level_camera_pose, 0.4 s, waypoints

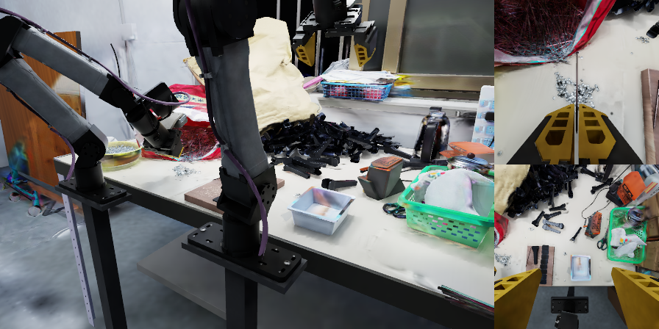R 178 10 668, 28 87 41, 83 -1 -56, 93. L -206 270 866, 32 73 61, 91 -4 -42, 2. Camera 337, 0 33 94, 100 0 0
R544503417528587541583499444093 L449568467532573561591496458002

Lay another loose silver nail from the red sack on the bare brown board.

L464568438544573552580496440000
